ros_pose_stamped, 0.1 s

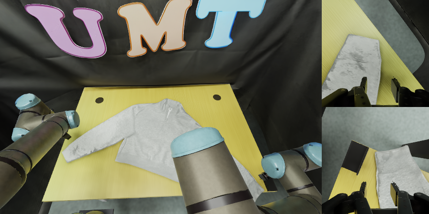R 190 -543 111, 4 0 -100, -39 92 -1, 44. L 437 497 112, 3 -1 -100, 64 77 1, 44. Camera 15 -21 901, 61 -3 -79, -4 -100 1
right_pose: {position: {x: 0.1895, y: -0.5428, z: 0.1110}, orientation: {x: -0.201, y: 0.979, z: -0.004, w: 0.017}}
right_gripper: {position: 0.0443}
left_pose: {position: {x: 0.4372, y: 0.4974, z: 0.1116}, orientation: {x: 0.339, y: 0.941, z: -0.001, w: 0.016}}
left_gripper: {position: 0.0443}

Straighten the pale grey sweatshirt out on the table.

right_pose: {position: {x: 0.1886, y: -0.5435, z: 0.1052}, orientation: {x: -0.203, y: 0.979, z: 0.000, w: 0.013}}
right_gripper: {position: 0.0441}
left_pose: {position: {x: 0.4370, y: 0.4972, z: 0.1052}, orientation: {x: 0.346, y: 0.938, z: -0.001, w: 0.013}}
left_gripper: {position: 0.0442}
